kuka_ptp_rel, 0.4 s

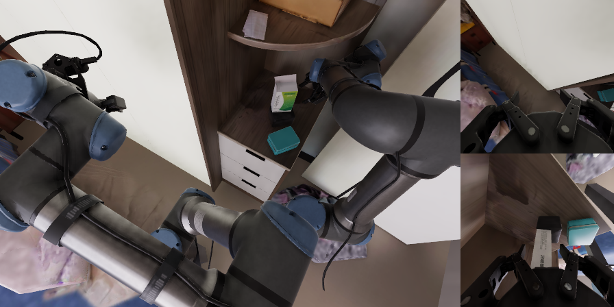R joints -115 -105 -107 -62 126 69, 488 -423 832, 18 56 -81, -98 15 -12, 77. L joints -44 -54 -111 -85 70 39, 372 289 1102, 47 0 -88, 3 -100 2, 87. Camera -78 36 1648, 41 -10 -91, -24 -97 0

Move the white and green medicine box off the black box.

R: PTP_REL {A1 -0.82, A2 -5.40, A3 5.77, A4 -12.06, A5 5.23, A6 -6.10}
R: GRIP(76.2)
